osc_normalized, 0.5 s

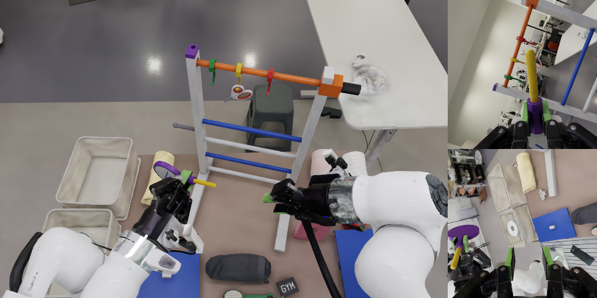R 328 -126 505, 29 65 -70, -28 -64 -72, 42. L 377 69 544, 87 -49 -2, -22 -37 -90, 19. Camera 3 -10 1233, 55 0 -84, -1 -100 0

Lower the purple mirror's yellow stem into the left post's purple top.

[0.038, -0.226, -0.276, -0.158, 0.076, 0.088, 0.04, 0.188, -0.012, 0.147, 0.266, -0.115, 0.015, 1.00]
